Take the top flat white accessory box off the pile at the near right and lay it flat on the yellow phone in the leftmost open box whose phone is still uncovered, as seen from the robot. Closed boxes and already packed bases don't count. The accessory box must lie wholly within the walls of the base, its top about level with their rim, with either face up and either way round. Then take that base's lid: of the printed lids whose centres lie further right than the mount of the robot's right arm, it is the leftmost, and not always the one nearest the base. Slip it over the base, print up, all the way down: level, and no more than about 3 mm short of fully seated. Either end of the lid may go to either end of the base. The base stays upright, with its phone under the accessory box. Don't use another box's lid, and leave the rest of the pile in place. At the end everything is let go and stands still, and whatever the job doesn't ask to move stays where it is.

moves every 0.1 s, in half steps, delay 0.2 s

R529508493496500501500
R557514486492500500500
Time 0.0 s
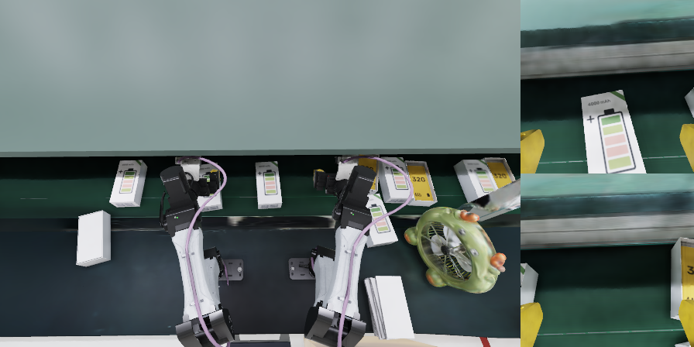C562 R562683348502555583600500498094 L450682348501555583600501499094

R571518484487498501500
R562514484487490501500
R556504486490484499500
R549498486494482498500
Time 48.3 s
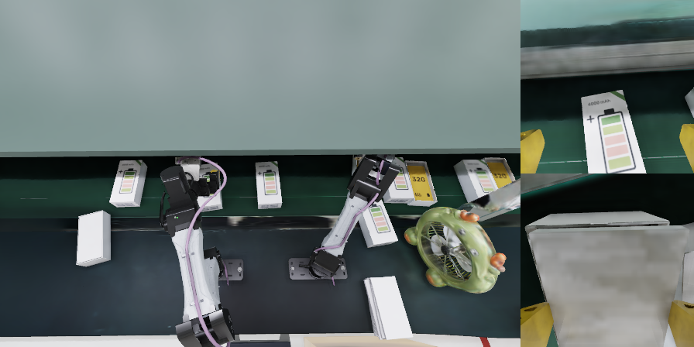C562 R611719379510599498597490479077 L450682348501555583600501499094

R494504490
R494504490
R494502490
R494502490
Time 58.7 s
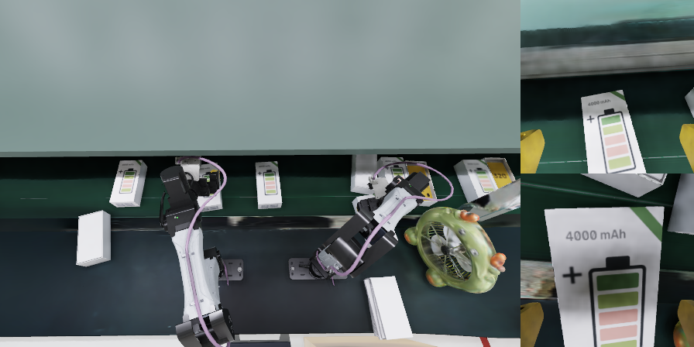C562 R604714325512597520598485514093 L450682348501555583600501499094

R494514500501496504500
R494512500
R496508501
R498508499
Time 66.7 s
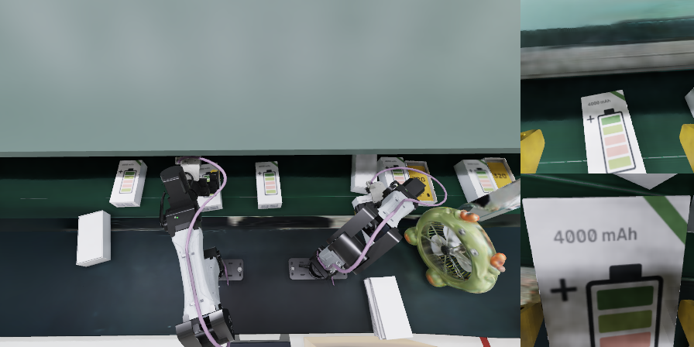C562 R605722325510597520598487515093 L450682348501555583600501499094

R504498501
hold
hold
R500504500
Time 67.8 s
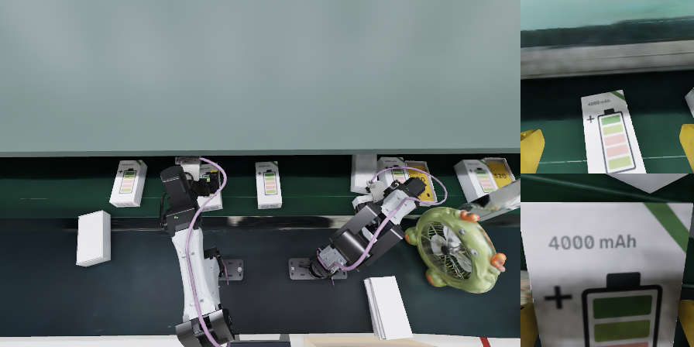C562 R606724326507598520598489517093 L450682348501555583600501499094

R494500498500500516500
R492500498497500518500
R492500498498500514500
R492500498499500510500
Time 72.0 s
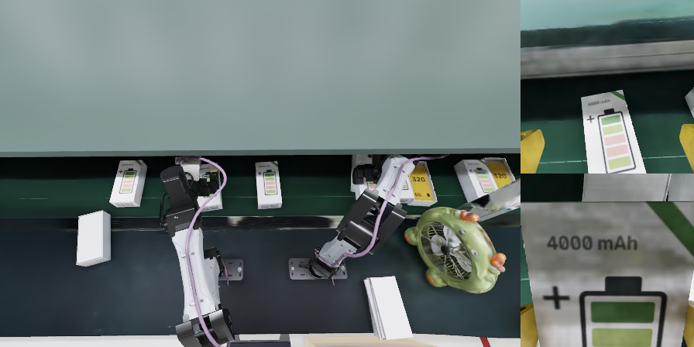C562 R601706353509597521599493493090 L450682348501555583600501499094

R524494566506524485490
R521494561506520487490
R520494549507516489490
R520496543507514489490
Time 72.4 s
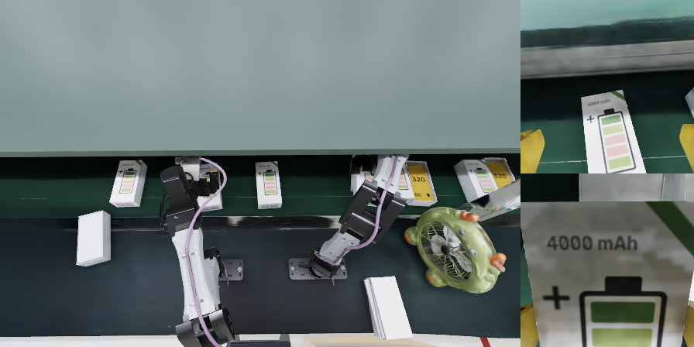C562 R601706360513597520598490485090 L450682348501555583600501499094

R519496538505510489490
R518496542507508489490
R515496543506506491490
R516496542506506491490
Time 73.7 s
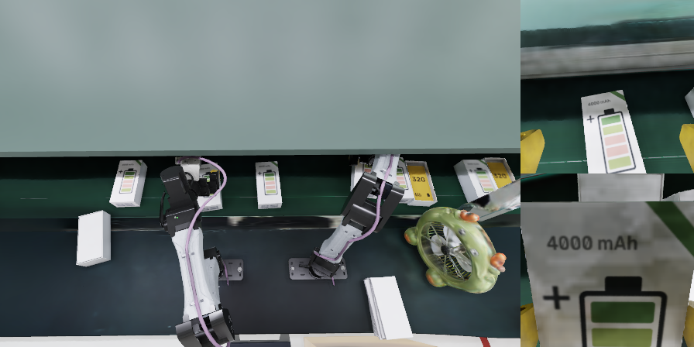C562 R602706367515597520597489480090 L450682348501555583600501499094

R508496510503502497490
R505498505
hold
hold
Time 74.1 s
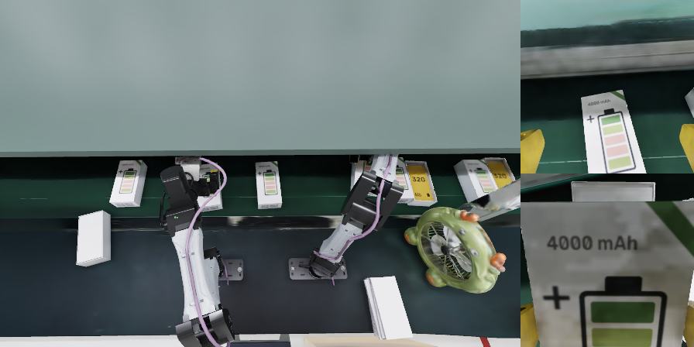C562 R603706369518596521597486479090 L450682348501555583600501499094

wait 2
R502508509
R504514516500498500490
R504516518
R502514517
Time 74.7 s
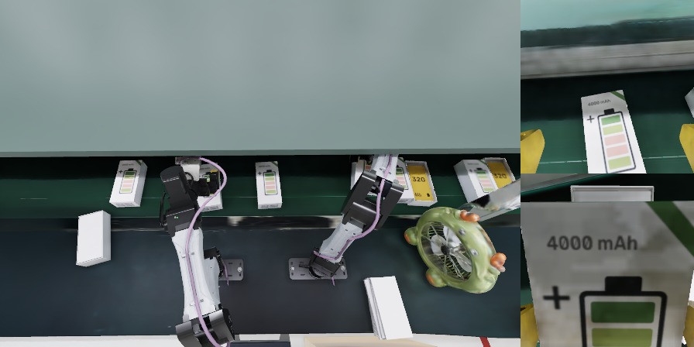C562 R604707371518596521597486479090 L450682348501555583600501499094

R502508517
R503506519
R502506517
R500506516
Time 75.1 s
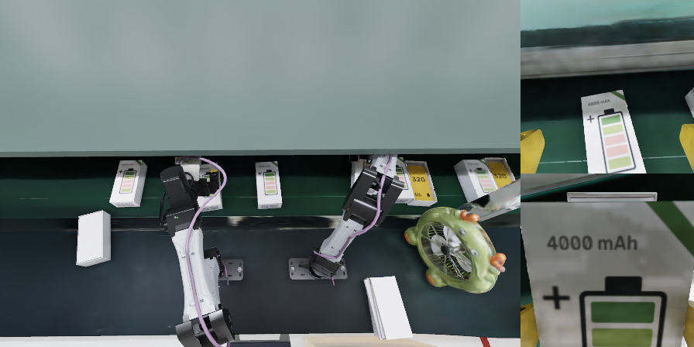C562 R605709373518596521597486479090 L450682348501555583600501499094

R500506516
R498504514
R498502508
R497502503
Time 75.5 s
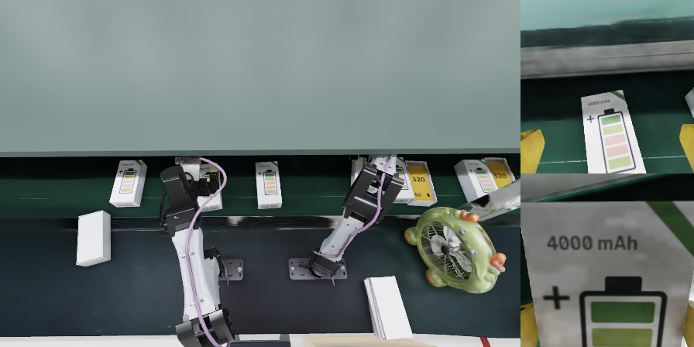C562 R605710375518596522597486479090 L450682348501555583600501499094

hold
hold
hold
hold
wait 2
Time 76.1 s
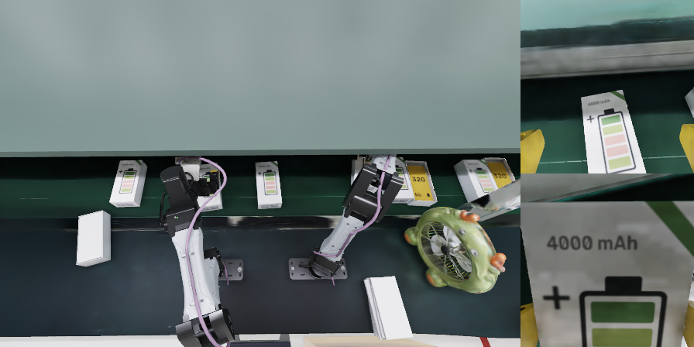C562 R605710376518596522597486480090 L450682348501555583600501499094

hold
R501500502
R503500505
R505500505
R505502505
R508502502
R508500500
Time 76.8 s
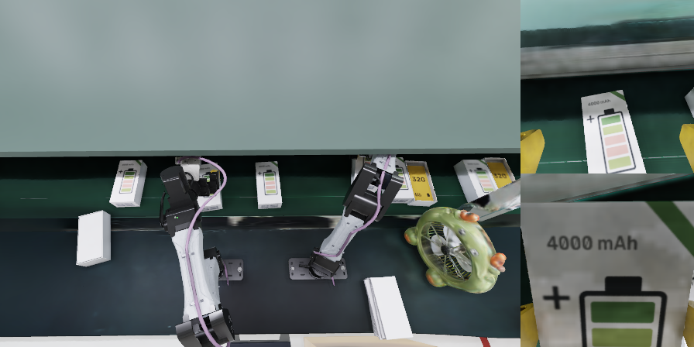C562 R606710377518596522597486480090 L450682348501555583600501499094

R510500501
R513498499
R513496499
R512496501
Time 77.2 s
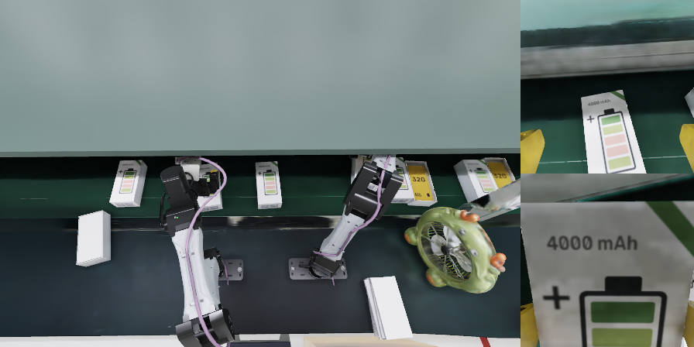C562 R606711377518596521597487480090 L450682348501555583600501499094

R512496501
R514496502
R514496502
R514494502
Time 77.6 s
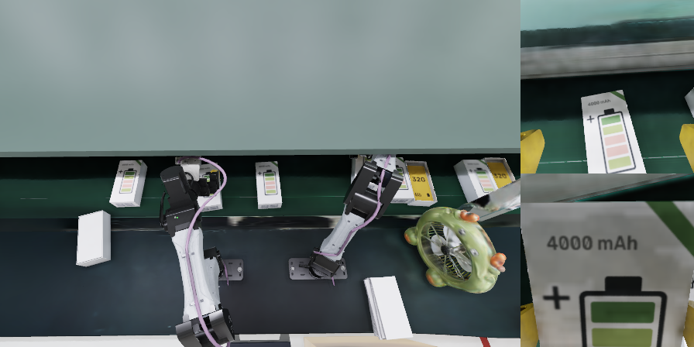C562 R606711377517596520597487480090 L450682348501555583600501499094

R514494502
R512494501
R510496501
R506496502
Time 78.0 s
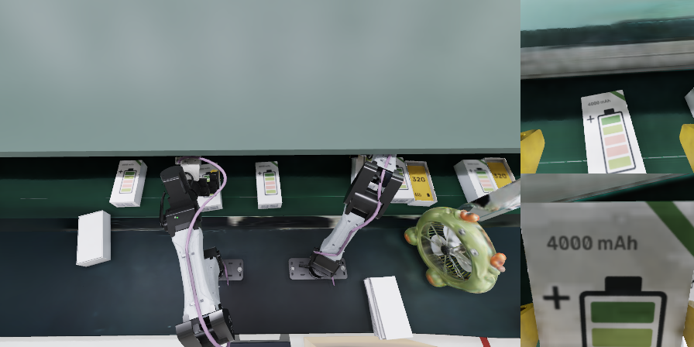C562 R607711377518596520597487479090 L450682348501555583600501499094

R503496503
R503498503
R503498503
R501498502
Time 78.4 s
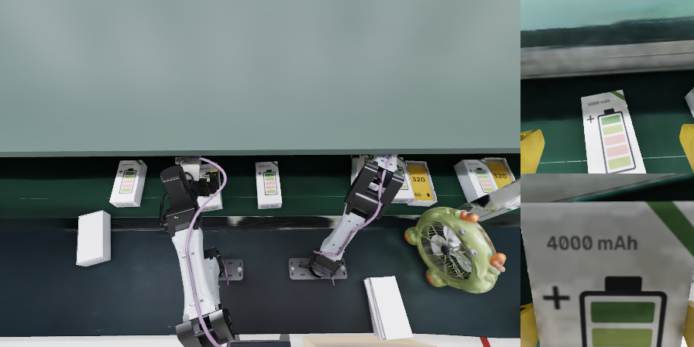C562 R607711377517596521597487480090 L450682348501555583600501499094

R501498502
R501498502
R501498502
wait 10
R504498501
R504498501
R504498501
R504500501
R504504499
R502508499
R502512499499498502490
R501514498
R501516498499500504490
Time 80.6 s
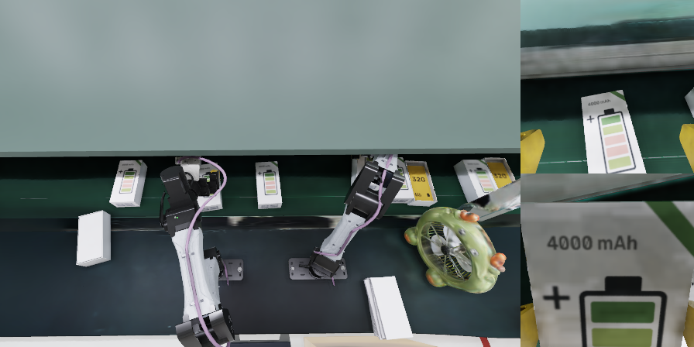C562 R607711377517596522597487481090 L450682348501555583600501499094

R501520498496500507490
R501526498495500511490
R501526498495500511490
R501532498494498515490
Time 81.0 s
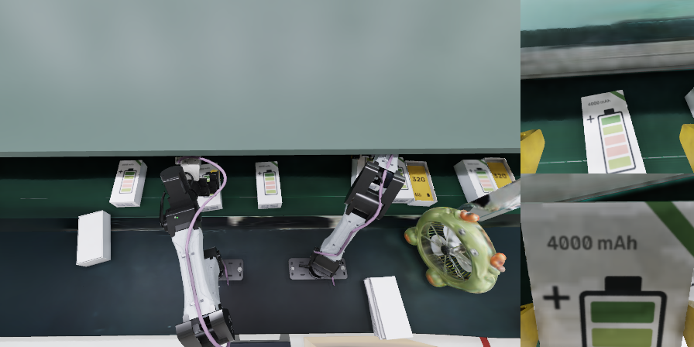C562 R608711377516596523597489481090 L450682348501555583600501499094

R501538498491498518490
R500540500490498520490
R500542500490500522490
R498540499490500516490
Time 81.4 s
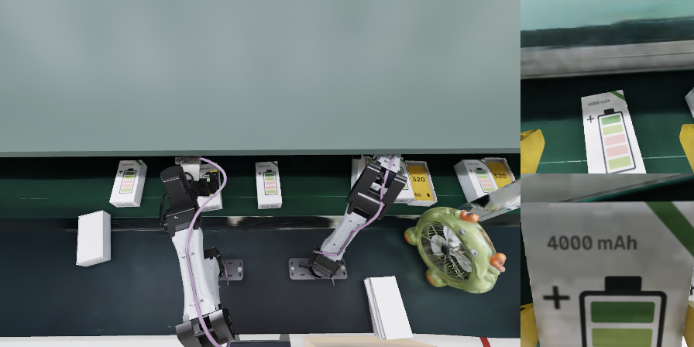C562 R608712377510597523598494481090 L450682348501555583600501499094

R497534497491500512490
R495532497492500508490
R495530497492500508490
R497530495490500506490
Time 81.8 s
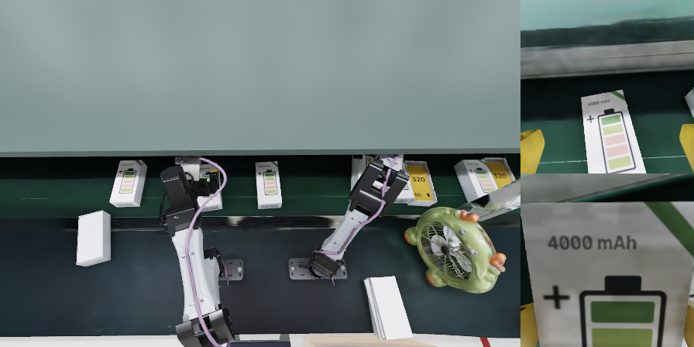C562 R609713377506597522598498481090 L450682348501555583600501499094

R497530495490500506490
R495528495492500506490
R495526495492500506490
R495524495492500506490
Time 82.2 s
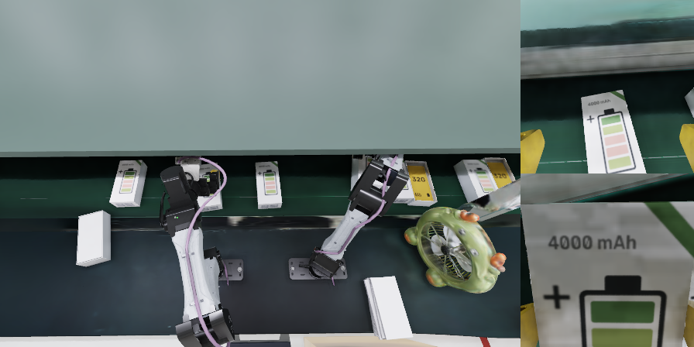C562 R609714378506597522598499481090 L450682348501555583600501499094

R495524495493500504490
R495518495493500504490
R494500492
R494492492
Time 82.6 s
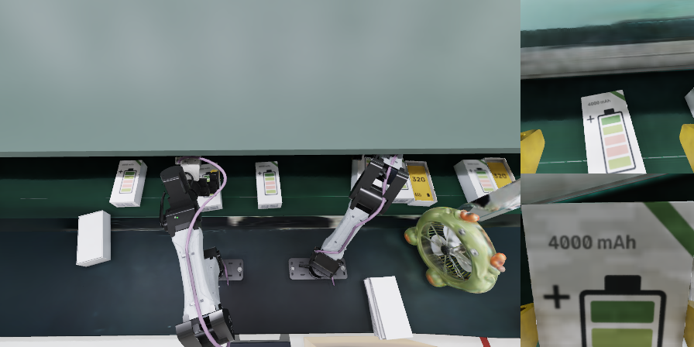C562 R609718378504598519598500481090 L450682348501555583600501499094

R494492492
R495496495499500502490
R497504497502500501490
R497506497
R497510497
R497514497504500499490
R497516495
R497516495506500500490
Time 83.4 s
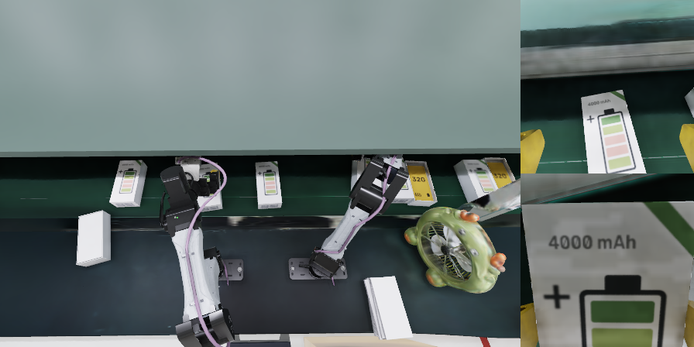C562 R609720378504598520598500481090 L450682348501555583600501499094

R497506497
R495502497
R495502497
R495500497
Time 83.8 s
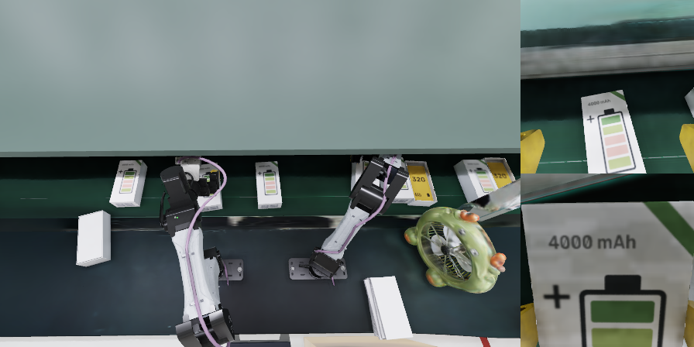C562 R609723378504598521598500481090 L450682348501555583600501499094

R495506497
R495512497
R495516497
R495518497
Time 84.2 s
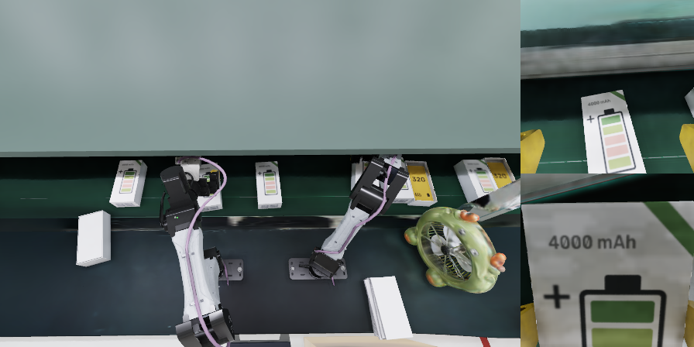C562 R609723378504598522598500481090 L450682348501555583600501499094

R495518497
R495518497
R495516497
R495518497
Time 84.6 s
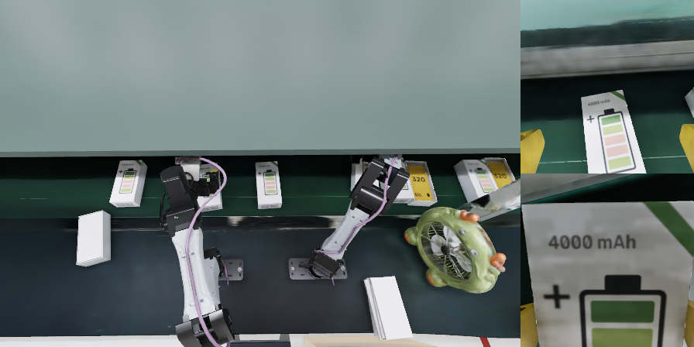C562 R609724378504597523598501481090 L450682348501555583600501499094

R495516497
R495516497
R495516497
R495516497
R493516496
R491514495
R491514495
R491514494
R491514494500500500514
R491514494
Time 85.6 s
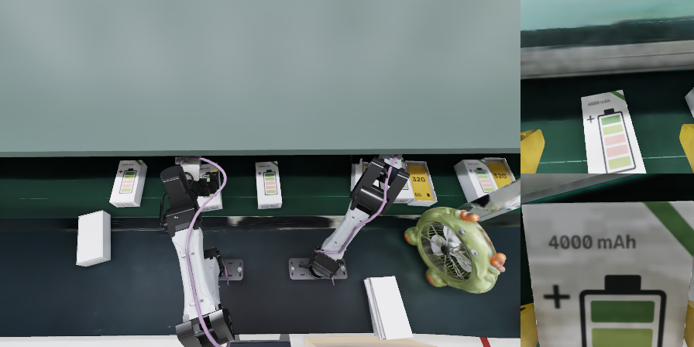C562 R609724378504597523598501481090 L450682348501555583600501499094

R491512494
R489510493
R490508491
R492508490
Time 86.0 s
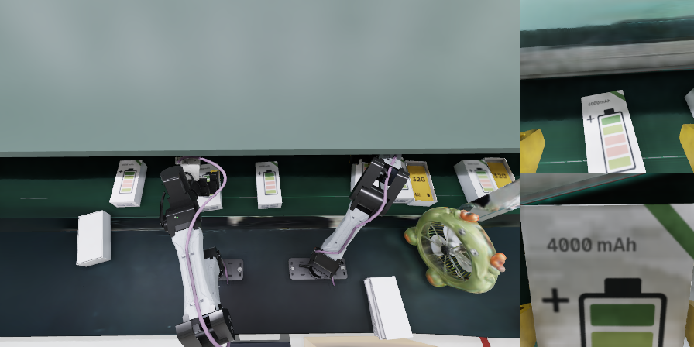C562 R609725378505597524598500481093 L450682348501555583600501499094

R494490490
R494472492
R494446490
R494418490
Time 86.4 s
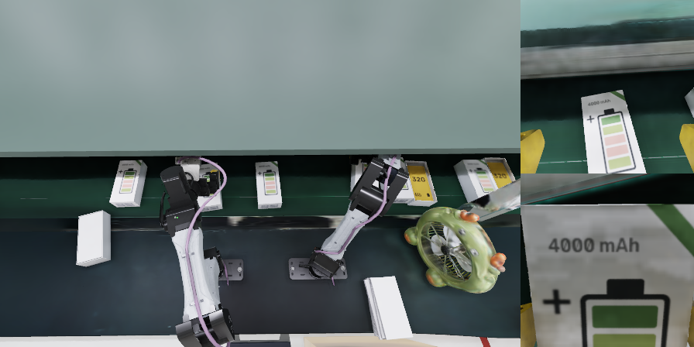C562 R609725378505597525598499481093 L450682348501555583600501499094

R492406467513500499500
R487404439526500497500
R483414415535498495500
R491422431541496492500
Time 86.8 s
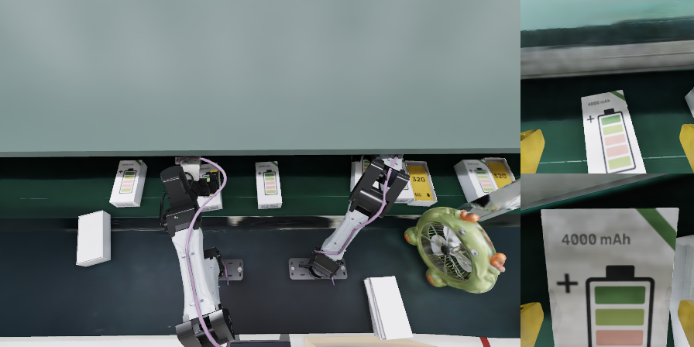C562 R608717373505596526598500480093 L450682348501555583600501499094

R497436458541494492500
R497458489533492494500
R497464495528490495500
R495466495526490497500
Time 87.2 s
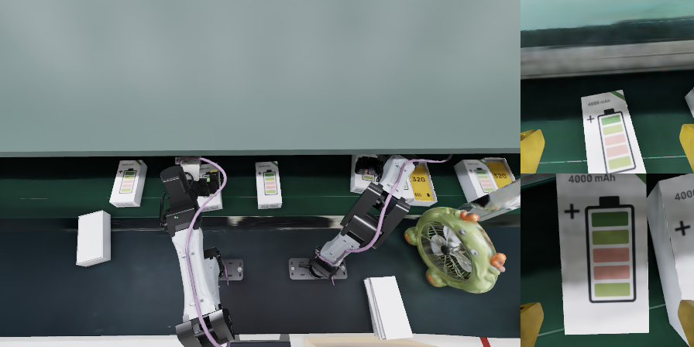C562 R607708360509591540598500478093 L450682348501555583600501499094

R493464488524492496500
R497460489522494496500
R495462495519494497500
R495468497517492498500
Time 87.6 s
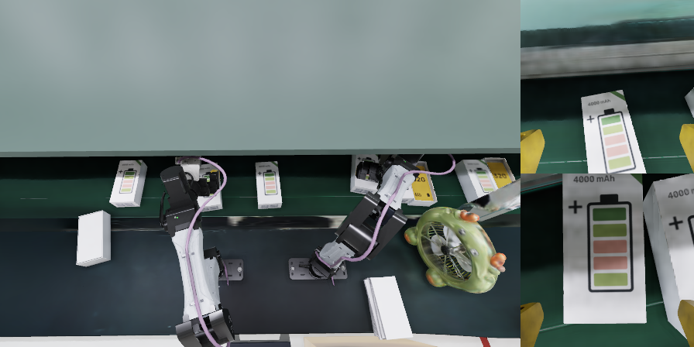C562 R606706356510587548598500479093 L450682348501555583600501499094

R493472494517494498500
R493474494517494498500
R493472494517494498500
R496472501513494497500
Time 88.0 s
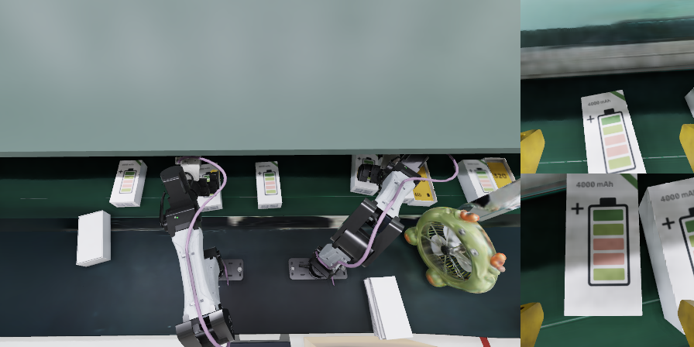C562 R606705354511585552598500480093 L450682348501555583600501499094

R497474505511494499500
R496478507509494498500
R494480507508494500500
R496480507508496500500
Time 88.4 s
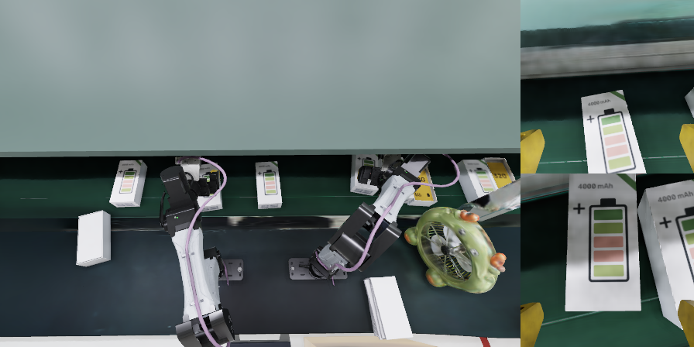C562 R606703353511583555598500480093 L450682348501555583600501499094

R497480505508496500500
R497482505506496500500
R499486504
R499492504
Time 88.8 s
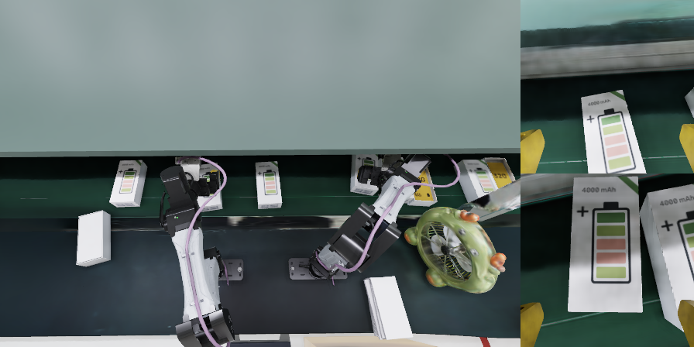C562 R606702353510582557598501481093 L450682348501555583600501499094

R501494502
R501494502
R504496501
R504496501
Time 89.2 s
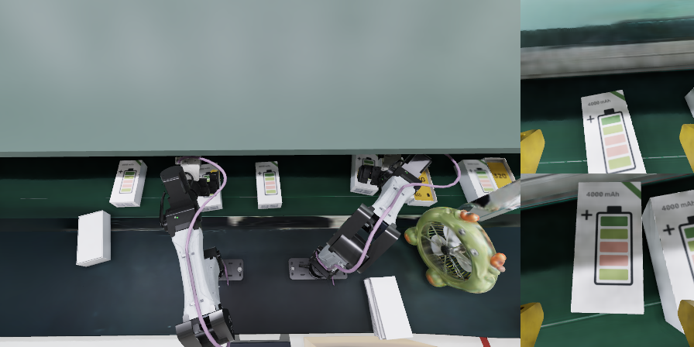C562 R605701354509581558598501483093 L450682348501555583600501499094

R502496501
hold
hold
hold
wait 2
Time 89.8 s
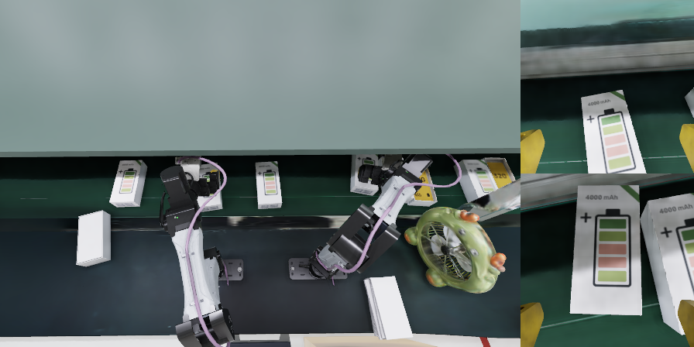C562 R606701354510581558598501483093 L450682348501555583600501499094

hold
hold
hold
hold
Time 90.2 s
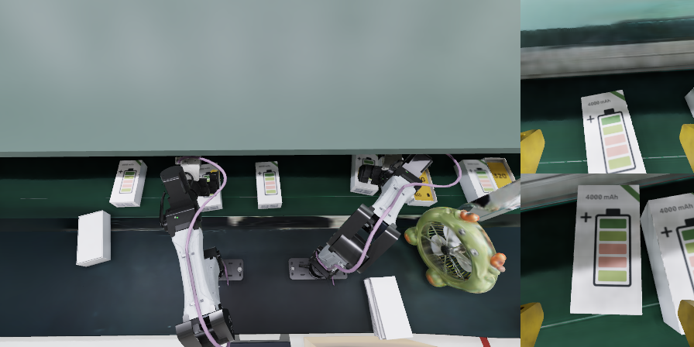C562 R605701354510581558598501483093 L450682348501555583600501499094

hold
hold
hold
hold
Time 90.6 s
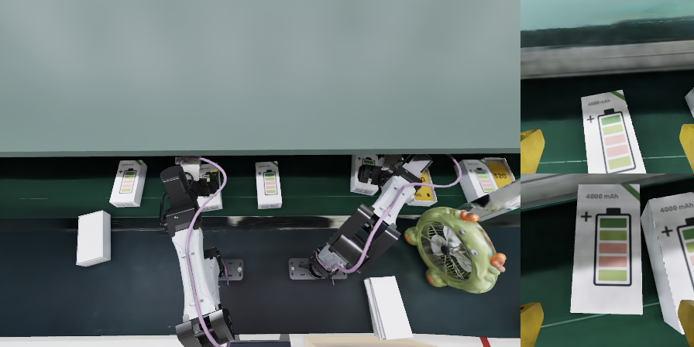C562 R605701354509581558598501483093 L450682348501555583600501499094

hold
hold
hold
hold
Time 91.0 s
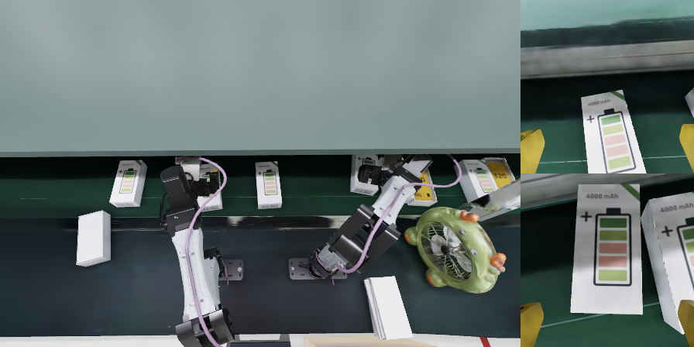C562 R605701354509581558598501483093 L450682348501555583600501499094

done
